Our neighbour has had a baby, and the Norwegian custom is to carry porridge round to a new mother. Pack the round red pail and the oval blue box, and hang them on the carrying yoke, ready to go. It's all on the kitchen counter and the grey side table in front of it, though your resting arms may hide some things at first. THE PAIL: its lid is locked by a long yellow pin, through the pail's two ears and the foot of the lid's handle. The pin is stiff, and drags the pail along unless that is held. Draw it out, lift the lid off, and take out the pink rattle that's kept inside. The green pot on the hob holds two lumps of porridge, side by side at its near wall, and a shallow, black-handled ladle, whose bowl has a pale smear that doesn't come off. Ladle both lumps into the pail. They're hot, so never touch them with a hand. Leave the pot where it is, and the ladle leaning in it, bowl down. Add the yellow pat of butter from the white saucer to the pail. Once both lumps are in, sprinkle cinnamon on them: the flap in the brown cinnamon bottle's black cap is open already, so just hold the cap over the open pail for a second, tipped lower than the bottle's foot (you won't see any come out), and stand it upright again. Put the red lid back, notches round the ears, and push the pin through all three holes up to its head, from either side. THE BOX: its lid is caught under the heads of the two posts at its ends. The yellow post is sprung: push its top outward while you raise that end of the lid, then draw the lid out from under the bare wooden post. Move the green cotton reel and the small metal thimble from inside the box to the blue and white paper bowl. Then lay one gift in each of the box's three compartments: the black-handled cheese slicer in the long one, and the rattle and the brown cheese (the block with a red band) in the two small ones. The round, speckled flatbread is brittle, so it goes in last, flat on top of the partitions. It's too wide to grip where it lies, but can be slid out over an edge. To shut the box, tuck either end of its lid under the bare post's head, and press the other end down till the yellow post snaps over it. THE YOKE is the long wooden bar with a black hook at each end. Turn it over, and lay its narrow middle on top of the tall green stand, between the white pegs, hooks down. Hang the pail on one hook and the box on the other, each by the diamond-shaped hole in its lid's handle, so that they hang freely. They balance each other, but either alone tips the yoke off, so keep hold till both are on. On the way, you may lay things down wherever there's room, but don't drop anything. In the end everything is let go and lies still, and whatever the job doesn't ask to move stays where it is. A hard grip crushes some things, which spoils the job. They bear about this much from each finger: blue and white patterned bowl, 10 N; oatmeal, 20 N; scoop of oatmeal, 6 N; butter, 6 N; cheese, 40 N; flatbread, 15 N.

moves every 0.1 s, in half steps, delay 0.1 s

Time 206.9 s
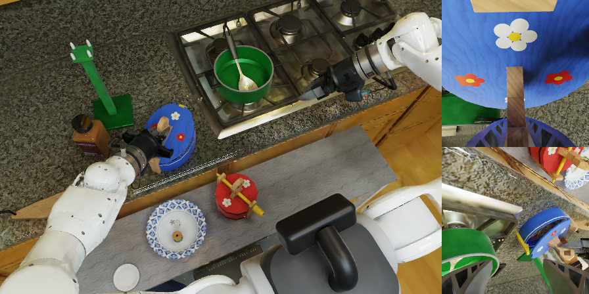C563 R555691390429570500459458419041e645629321 L459717380531552579407499537014e435632252

L501512498488500503490
L503512499486500507490
L502508496488500506490
L500506496492500503490
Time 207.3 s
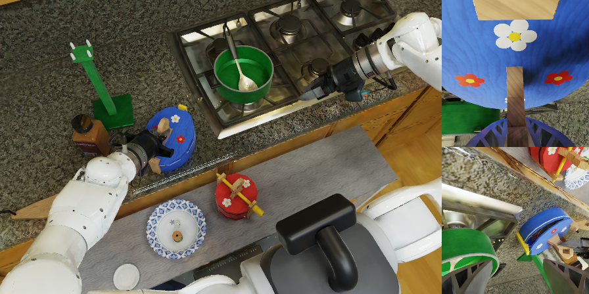C563 R555691390429570500459458419041e645629321 L459719380530558576407500537014e436630254

L500510496
L499508497
L499508497
L501508498
L501506498
L501506498
L501506498
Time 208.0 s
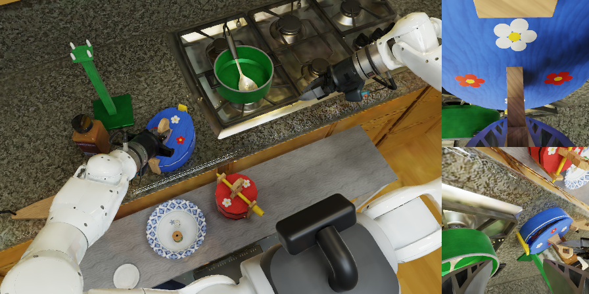C563 R555691390429570500459458419041e645629321 L459719379529560574407500537014e437629255

L501504498
L501504498
L501504498
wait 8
L500506500494500504490
L500512500491500505490
L502512501491500505490
L499512502489500504490
L499512502492500503490
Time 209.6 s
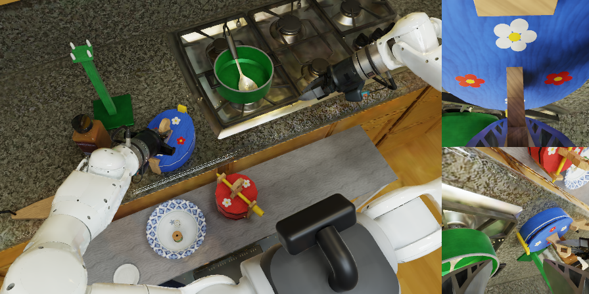C563 R555691390429570500459458419041e645629321 L460721380528565571407499537014e438627258

L500512500495500502490
L499512497495500502490
L499512497495500502490
L499510497
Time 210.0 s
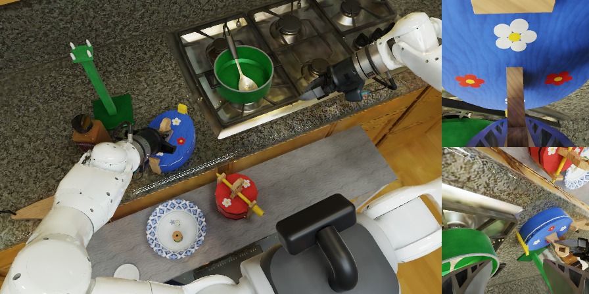C563 R555691390429570500459458419041e645629321 L460722380527568568407499537014e439626260

L499508497
L499506497
L500506496
L500506496
L499506497
L500506496
L500506496
L500506496
L500506496
L500506496
L500506496
L500506496
L500506496
L500506496
L499506497497500501523
L500506496497500501523
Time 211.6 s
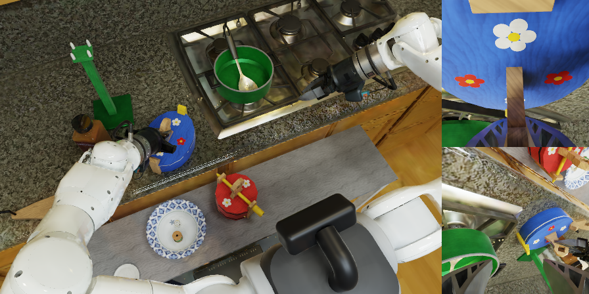C563 R555691390429570500459458419041e645629321 L460723380526569568407499537017e440626261

L498502499500500500517
L498496504
L498494504
L499496502
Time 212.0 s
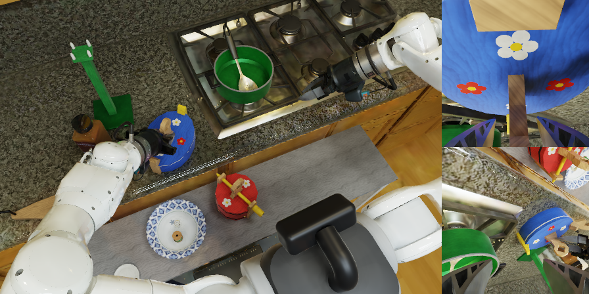C563 R555691390429570500459458419041e645629321 L460724380526569567407499537036e440625260

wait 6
L495484487
L489470472
L479452450
L472438433497500501500
L453454436491508509500
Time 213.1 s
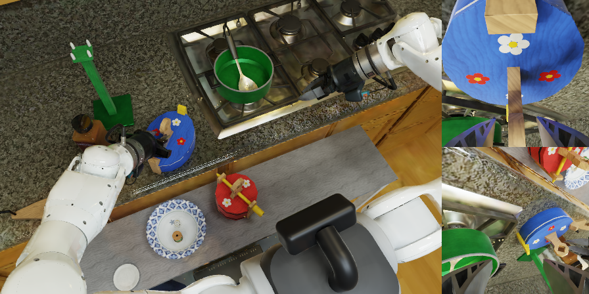C563 R555691390429570500459458419041e645629321 L457716373526570567407499537036e440623252

L440476445486514515500
L407506449475520526500
L387524449466528535500
L372536448461530539510
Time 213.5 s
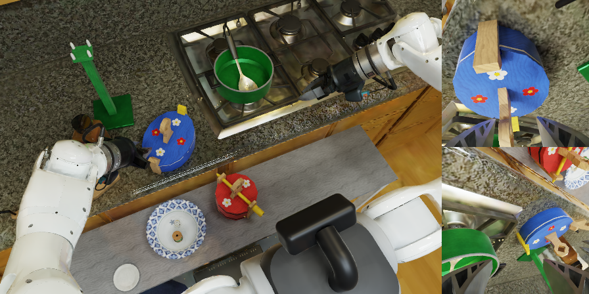C563 R555691390429570500459458419041e645629321 L443713360524582553414493551036e444619249

L374536449460532538510
L374538449460532538505
L374538449460532538500
L377538446460532538500e522518594
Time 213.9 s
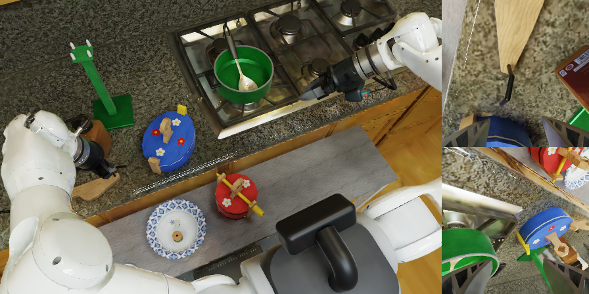C563 R555691390429570500459458419041e645629321 L418720350508597523432489573045e448617267

L377538446460532538500e522524590
L392534449464528534500
L406530455468524529500
L436522467477516520500
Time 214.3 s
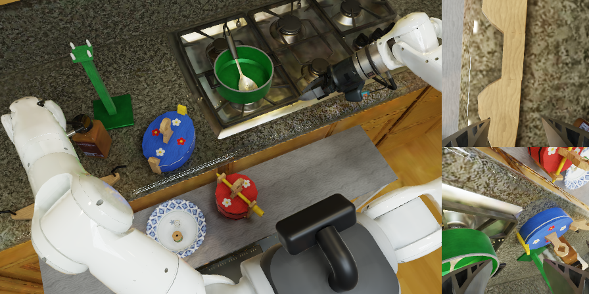C563 R555691390429570500459458419041e645629321 L395727339485599498453495588045e451621282

L457516478485510513500
L478508490492506507500
L493504497
hold
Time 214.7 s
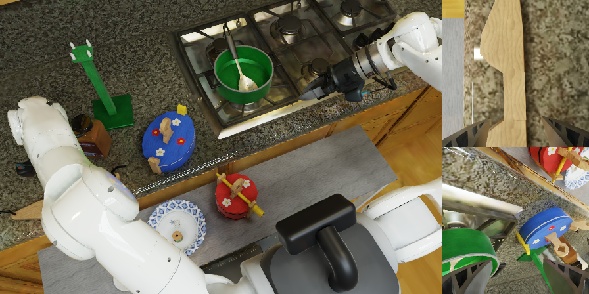C563 R555691390429570500459458419041e645629321 L387729336477597490459499591045e452624287

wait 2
L498514499
L495524497
L492540494
L486552491
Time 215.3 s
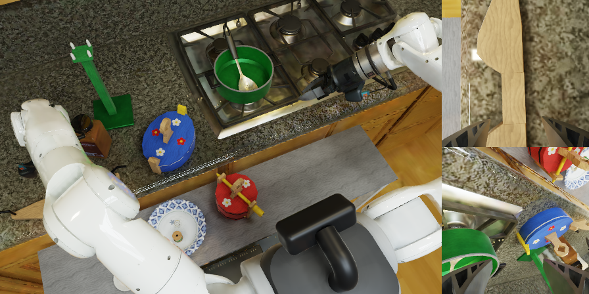C563 R555691390429570500459458419041e645629321 L387732336476597490460499592045e452626288

L487554490500498500500
L487550490
L492536494
L494524495
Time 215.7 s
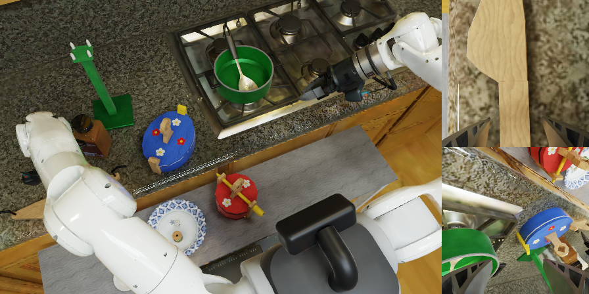C563 R555691390429570500459458419041e645629321 L385742335476597490460499591045e449630289

L496510498500498500472
L498504499500498500472
L500502500500498500484
L500500500500498500491
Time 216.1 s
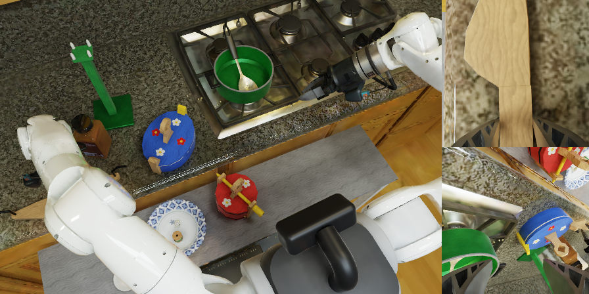C563 R555691390429570500459458419041e645629321 L384744334476597490459499591028e449632290

L500500500500500500490
L501502498501500498490
L500500500
hold
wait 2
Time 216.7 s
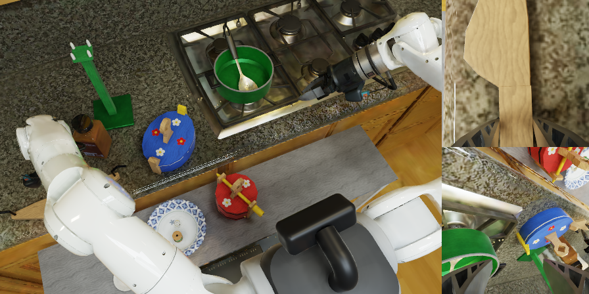C563 R555691390429570500459458419041e645629321 L384744334476597490459499591028e449632289

L501478498
L501456498
L516430508503496499490
L533416514503494495490
L570424524506488487490
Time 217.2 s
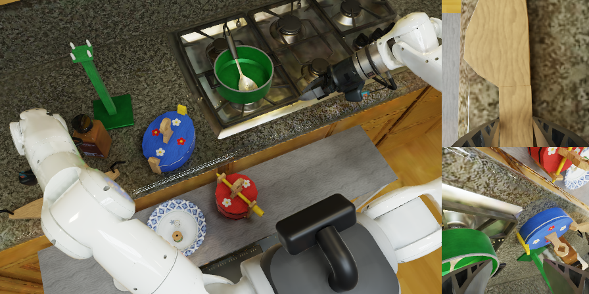C563 R555691390429570500459458419041e645629321 L387736334479597489457500590028e450628287

L595436532510482483490
L619444534510480478490
L623446534511478477490
L624446537511478477490
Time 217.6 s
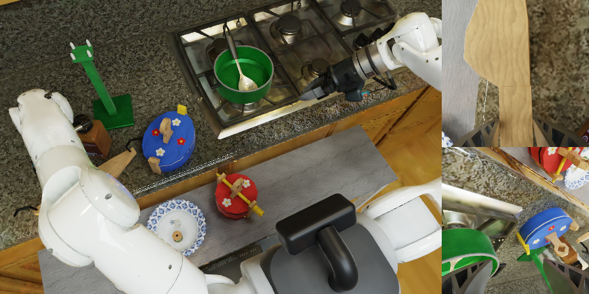C563 R555691390429570500459458419041e645629321 L407724340494600494444502583028e454619283

L623446534511478477490e537456482
L625446535511478477490e539458483
L619448530508476477490
L623456540508472477490
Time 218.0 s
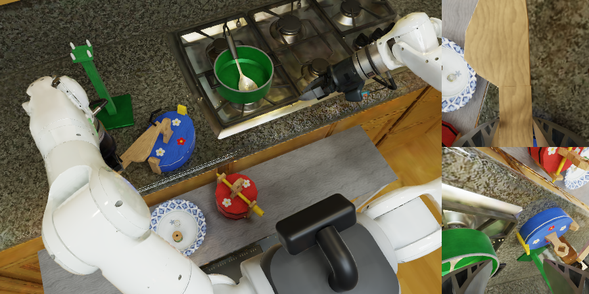C563 R555691390429570500459458419041e645629321 L433714347512599502431507572028e460612280

L625462548507470477490
L624472556505466476490
L620480564503462475490
L618490569500460476490
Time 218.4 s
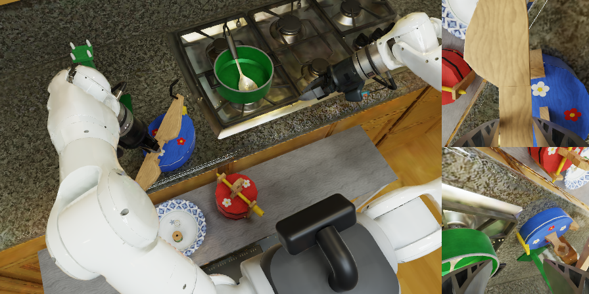C563 R555691390429570500459458419041e645629321 L458707358529595512417518553028e463608278

L613500574498456477490
L612508573495454473490
L611510570495454473490e543500540
L605510563494456471490e550496539
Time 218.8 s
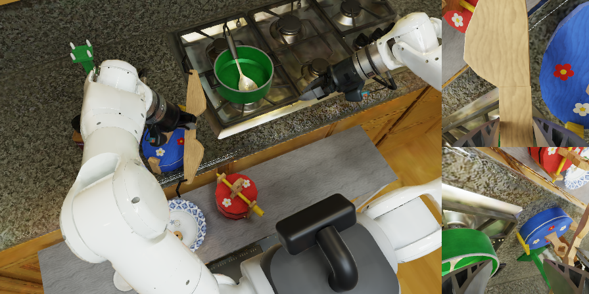C563 R555691390429570500459458419041e645629321 L482706374541588523410536522028e467609283

L598508551493456468490
L589506542492456465490
L591502537493460463490
L589498531497460461490
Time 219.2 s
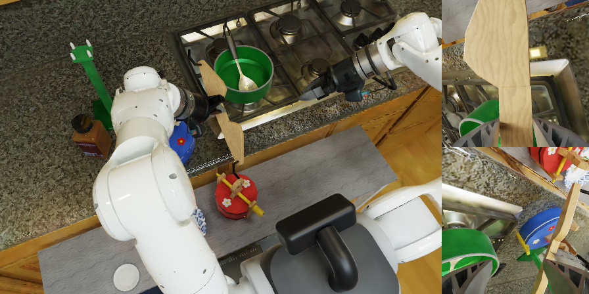C563 R555691390429570500459458419041e645629321 L505706387555575537423562488028e476608289

L586496523497462461490
L587492517496464458490
L590488516498464457490
L584490509497466459490
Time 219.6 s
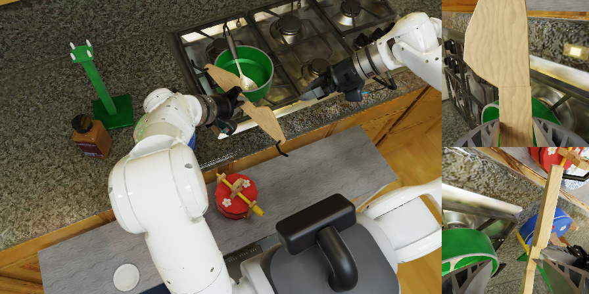C563 R555691390429570500459458419041e645629321 L520705392562559552448580470028e480608290

L583488506497470459490
L564490506499478469490
L547496500500488480490
L522496500501494489490
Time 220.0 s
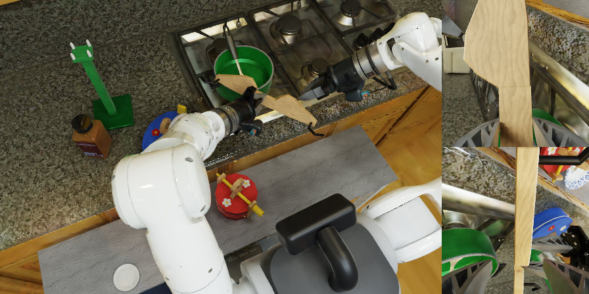C563 R555691390429570500459458419041e645629321 L535703395563543565478590462028e481608291

L510498498
hold
L501496503
L501496503
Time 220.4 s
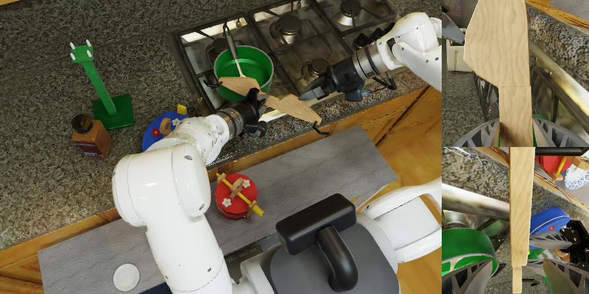C563 R555691390429570500459458419041e645629321 L536703394563542565480590461028e481609292

L501494503
L501496503
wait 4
R493508501
R484514501
R471526500e483486512
R463532498e479482517
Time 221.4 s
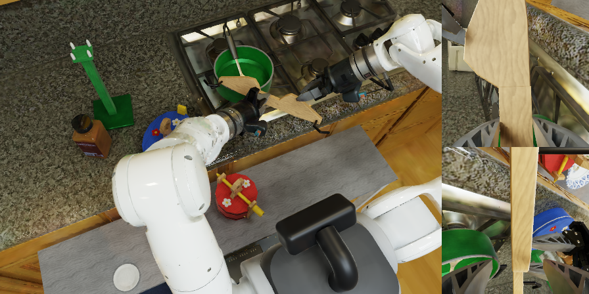C563 R553693390428570500459458419041e644629322 L536702394563542565480590461028e481609292

R469536496
R469532496498500499500
R477522498
R484516497
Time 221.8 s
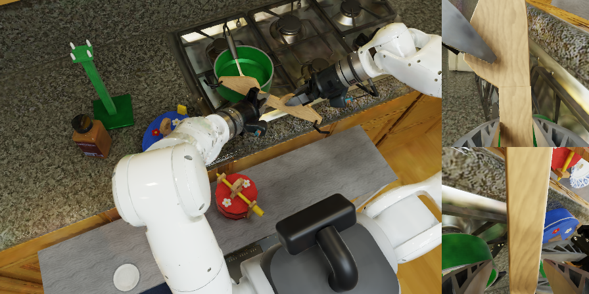C563 R547699390429570500458458419041e641628326 L536702394563542565480590461028e481609292

R491506500499500502460
R496502498499500502460
R498500499499500502473
R499500502500500500485e496492500
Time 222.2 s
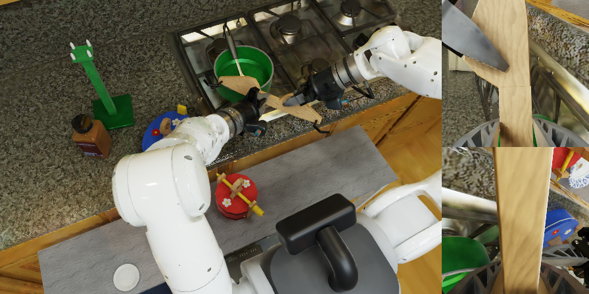C563 R545700390428570500459457420016e641628327 L536702394563542565480590462028e481609292

R499500502500500500485e496492500
R500500500500500500485
hold
hold
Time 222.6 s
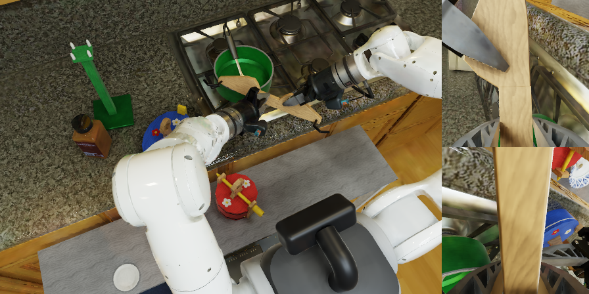C563 R545700390428570500459457420016e640627327 L536702395563542565480590462028e481609292

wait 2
L501500498500500500518
L501500498500500500518
L498502499499500502513
hold
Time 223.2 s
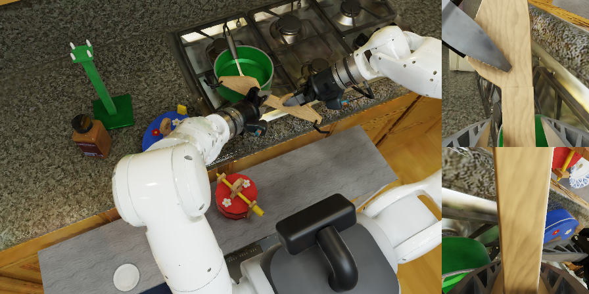C563 R545701390428570500459457420016e640627327 L536702395563542565480590462044e481608292

hold
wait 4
L487492485
L473482472
L448472455498496495500
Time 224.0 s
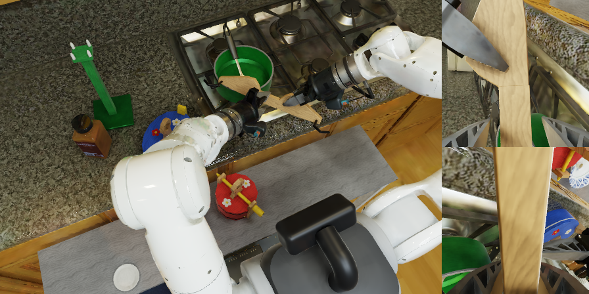C563 R545701390428570500459457420016e640627327 L534701392563543565479590461045e480607290

L433468446497494492500
R480492506509500500490 L422492459488482479500
R460484510518498500490 L420512477481472466500
R427470514529494498490 L415532479473466459500
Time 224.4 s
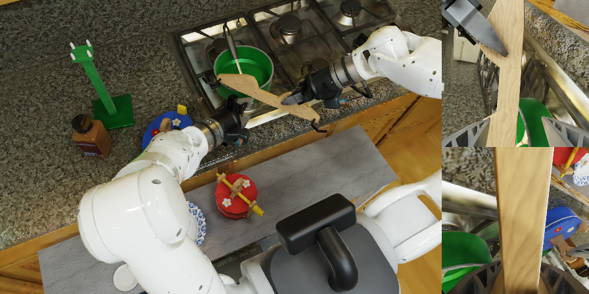C563 R543699391428570503458461418016e639627327 L521698384562539568493589455045e472605280

R405464519538494498490 L414540477470464455500
R392456517544492501490 L407542467471462453500
R393458516545492499490 L403540458470462455500
R392458517543492498490 L397536451469462454500
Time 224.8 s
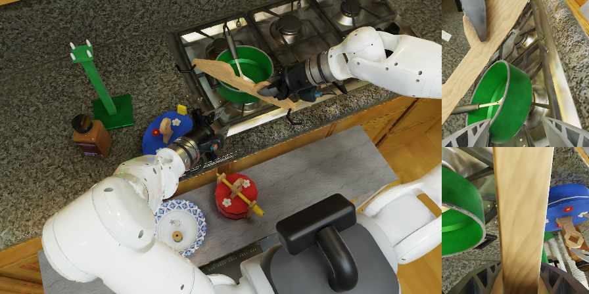C563 R524691396428566520461486409016e633621329 L503704379555535576533574442045e460610276

R391458515543490498490 L394530448469464452500e439524433
R393456516545490499490 L391528446470462455500e438528420
R393456516547492498490e417458512 L390526448471462453500
R391454515547490498490e410460508 L391526455473464454489
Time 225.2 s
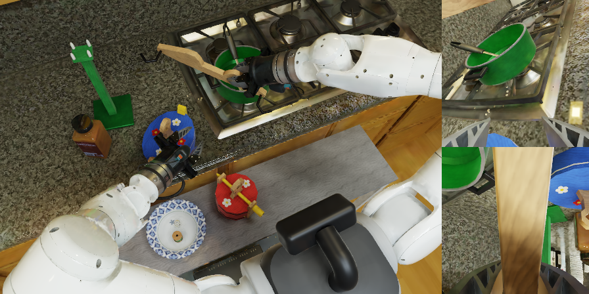C563 R502682401427557537466516407016e620614333 L481711368546536582570543442045e449614263

R393456511546490497490 L387530467472464456489e460536430
R395450516546490497490 L400528492477466460493e458546445
R394448514547490498490 L415522515486472465500
R393446516547490498490 L450518527492484479500
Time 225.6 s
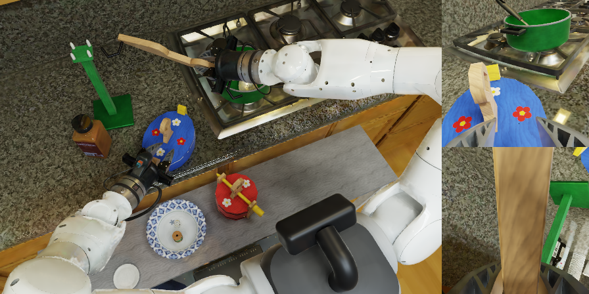C563 R481672404424544548473546416016e601608334 L461716364536538585590508458035e442621253

R392450513547490498490 L472516531496492489500
R391454515550490497490 L493506519
R389460514551490495490 L497504505
R389470514553492492490
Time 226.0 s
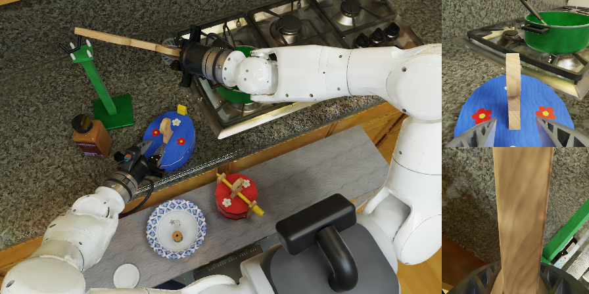C563 R459662406421527555480573435016e581607334 L455719368534537586593500463034e439626253

R388474516555494491490e375524478
R396488515555496486490e377536475
R399494516556496485490
R406502517554498484490
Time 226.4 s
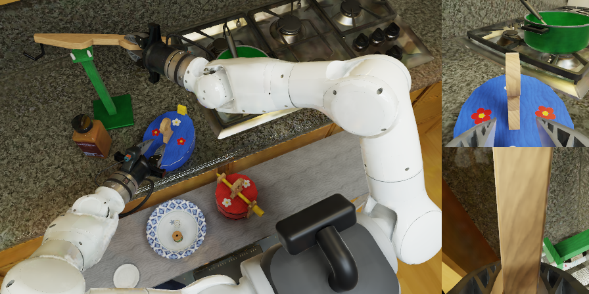C563 R437659408420511558489594467016e558613331 L455719368535537586593500463034e439626253

R411508515552500485490
R433506510539500488490
R455502507528500493490e471548515
R482494509514502498490e495524520
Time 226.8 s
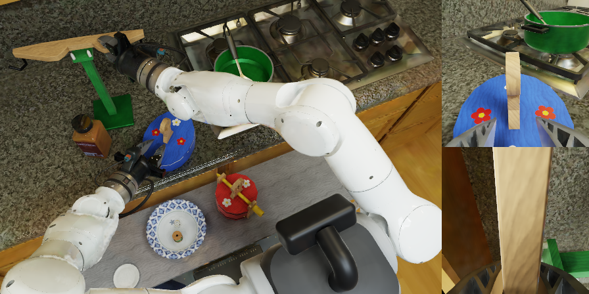C563 R421661410419502559500600497016e542624329 L455719368535537586593499463034e439626253

R498494508
R501490507
R503492508
R504492506
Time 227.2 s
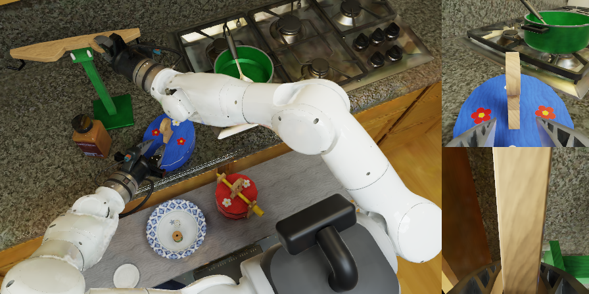C563 R419661410420500560500600499016e541627331 L455719368535537586593499463034e439626253

R503494504
R503494504
R501496503
R501496503
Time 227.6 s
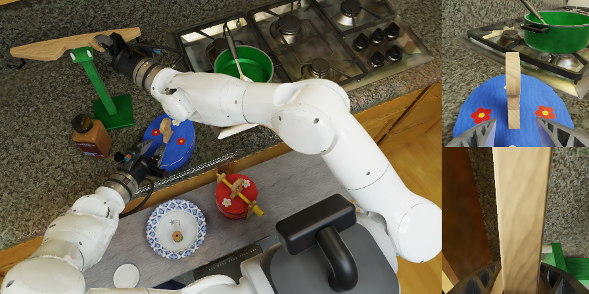C563 R419661411420500560500600500016e541627331 L455719368535537586593499463034e439626253

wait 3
R500508500
R499518502500498500490
R499526502
R500526500e510516525
R499522497e513516528
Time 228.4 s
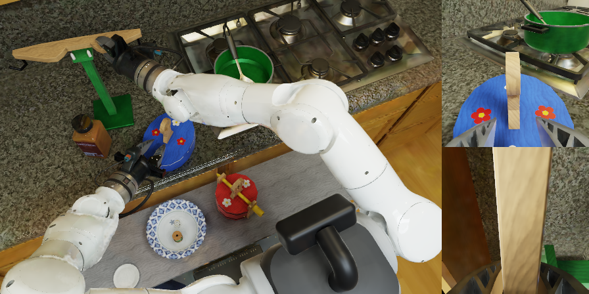C563 R419663411419499559500600501016e541628332 L455719368535537586593499463034e439626253

R500524500
R498528499
R500528500
R501522498
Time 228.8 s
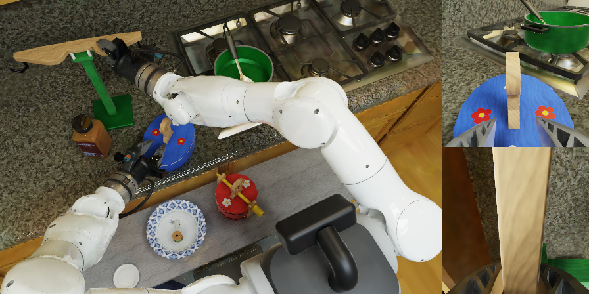C563 R419666411419499559499600501016e543631336 L455719368535537586593499463034e439626253

R502512501e507506512
R502510501e507506512
R502508501
R502508501
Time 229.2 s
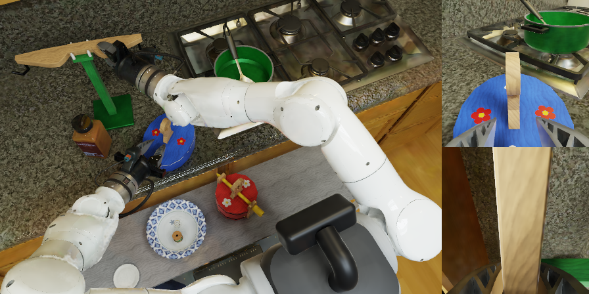C563 R419667411419499559499600501016e543632337 L455719368535537586593499463034e439626253

R502508501
R502508501
R502504501
hold
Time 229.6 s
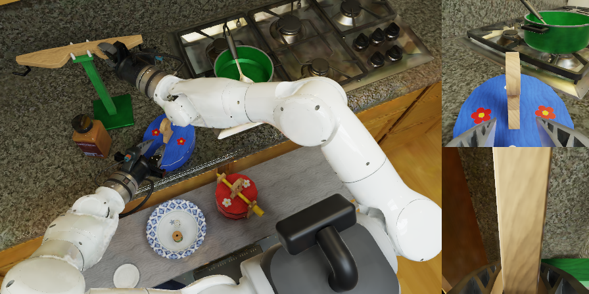C563 R419668411419499559500600501016e543632337 L455719368535537586593499463034e439626253

hold
hold
R500500500500500500521
R500500500500500500521
R498500499500500500516
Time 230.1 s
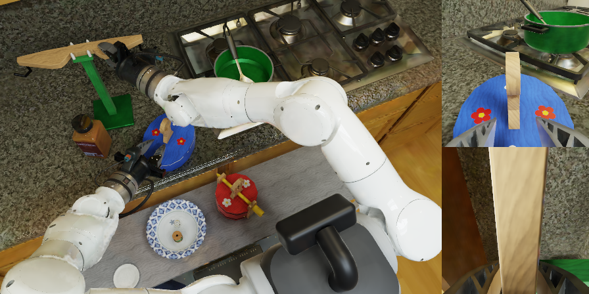C563 R419668411420500559500600500026e543632337 L455719368535537586593499463034e439626253

R497500496
R497502496
R497502496
R497502496
hold
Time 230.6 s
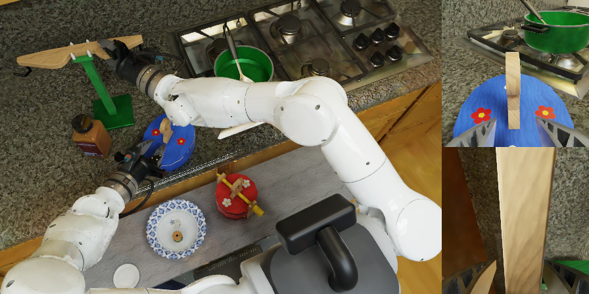C563 R419668411420499559500600501035e544632337 L455719368535537586593499463034e439626253

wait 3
R517500488
R536500475
R568500455
R588500440
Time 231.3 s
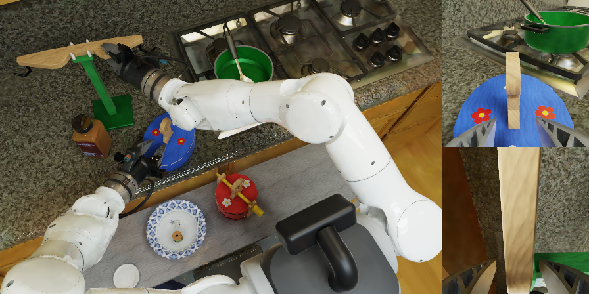C563 R424668407419499559499600501035e547627337 L455719368535537586593499463034e439626253

R585510443484502501500
R575518454468506502500
R563520466448510506500
R553524472436512509500
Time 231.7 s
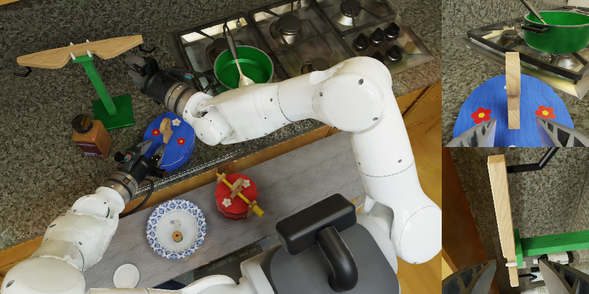C563 R440671398422508562498599484035e559617337 L455719368535537586593499463034e439626253

R546522478430514511500
R544524481428514512500
R543522485430516513500
R544524486430518513500
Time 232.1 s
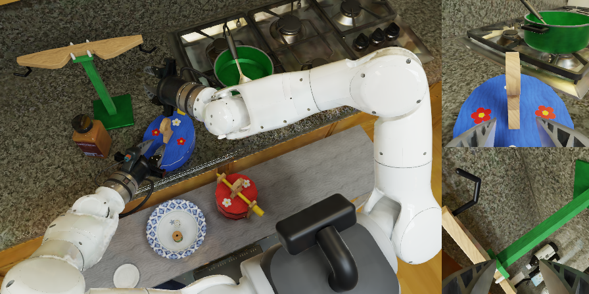C563 R450678393427534559487578439035e573614341 L455719368535537586593499463034e439626253

R545528484429520515500
R546530487431524516500
R547534485433528515500e549516519
R548536483433528515500e546516515
